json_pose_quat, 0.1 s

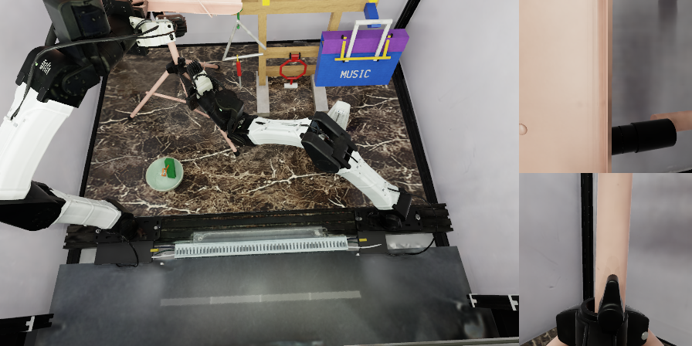R 392 193 241, 75 62 23, 64 -77 -1, 19. L 353 213 475, 94 -24 -22, -22 3 -97, 4. Camera -189 -3 878, 38 -1 -92, -4 -100 -1
{"right": {"position": [0.392, 0.193, 0.241], "rotation": [0.269, -0.586, -0.210, -0.735], "gripper": 0.019}, "left": {"position": [0.353, 0.213, 0.475], "rotation": [0.375, -0.487, 0.612, -0.498], "gripper": 0.004}}

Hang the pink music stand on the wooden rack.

{"right": {"position": [0.381, 0.182, 0.297], "rotation": [0.301, -0.535, -0.178, -0.769], "gripper": 0.000}, "left": {"position": [0.351, 0.209, 0.445], "rotation": [0.359, -0.496, 0.643, -0.460], "gripper": 0.000}}
